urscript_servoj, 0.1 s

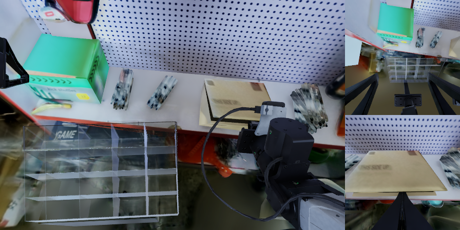R joints 4 62 10 21 9 6, 299 -237 83, 85 -11 -51, -12 -99 0, 0. L joints 13 78 98 -83 6 10, 279 275 312, 45 0 -89, 1 -100 1, 98. Camera 56 -3 550, 51 -4 -86, -5 -100 2
servoj([0.0658, 1.0764, 0.1683, 0.3619, 0.1610, 0.1003]) # right
rq_move(255) # right
servoj([0.2199, 1.3608, 1.7028, -1.4555, 0.1046, 0.1813]) # left
rq_move(0) # left

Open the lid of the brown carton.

servoj([0.0660, 1.0720, 0.2855, 0.2675, 0.1652, 0.0944]) # right
